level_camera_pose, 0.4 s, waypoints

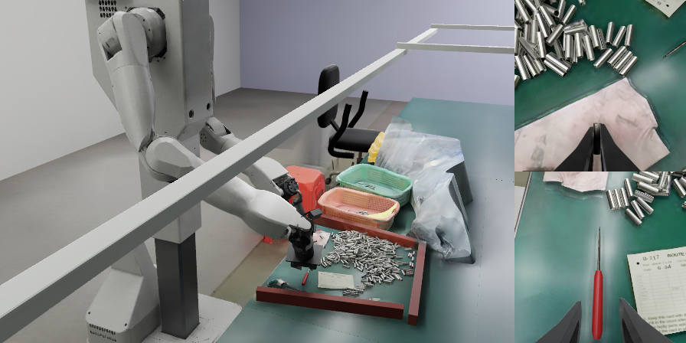R 153 821 1386, 14 84 53, 97 0 -26, 32. L 182 846 1575, 36 80 -48, -79 -1 -61, 6. Base. Camera 873, 0 34 94, 100 0 0
R538705596514584553597500474032 L546712644536580452421499439006 B500500500

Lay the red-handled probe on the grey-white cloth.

R538712597515584552596500473032 L547705647535582454422498438000
